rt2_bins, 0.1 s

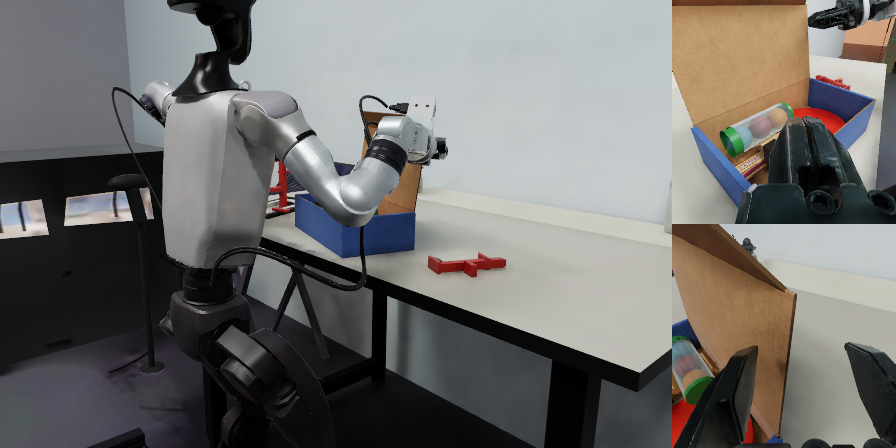R 354 -152 197, 83 52 -23, 53 -85 -2, 54. L 236 171 169, 46 -88 -5, -89 -46 1, 0. Camera -491 -902 317, 62 75 -23, 77 -64 0

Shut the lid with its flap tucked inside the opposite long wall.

0 131 139 128 128 126 129 83 128 128 128 128 128 128 255
